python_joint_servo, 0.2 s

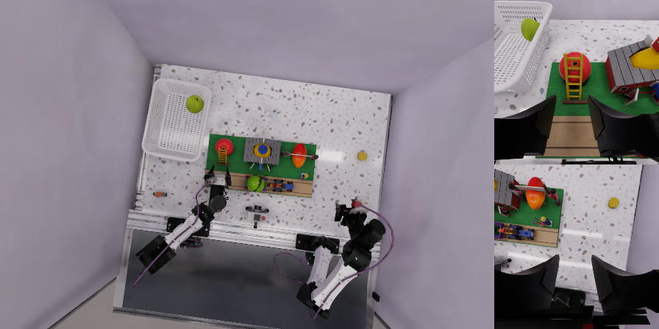R joints -28 48 62 -61 -27 -25, 207 -337 236, 74 12 -66, 15 -99 -1, 56. L joints -43 68 16 32 -44 -14, 292 182 101, 97 4 -25, 4 -100 -1, 58. Camera 274 52 1429, 4 1 -100, 13 -99 -1
right.servo_j([-0.480, 0.838, 1.080, -1.073, -0.477, -0.439])
right.gripper.move(0.056)
left.servo_j([-0.750, 1.182, 0.274, 0.550, -0.762, -0.242])
left.gripper.move(0.058)

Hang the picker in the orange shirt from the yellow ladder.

left.servo_j([-0.690, 1.135, 0.415, 0.295, -0.743, -0.301])
left.gripper.move(0.052)
